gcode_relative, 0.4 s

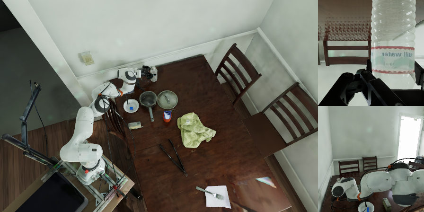R 902 185 125, 81 -45 -38, 48 88 0, 61. Camera 60 -588 1692, 34 29 -89, 64 -76 0

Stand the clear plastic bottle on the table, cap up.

G91 G1 X-0.2 Y-0.4 Z-0.1 A0.0 B0.0 C0.0 S21.4
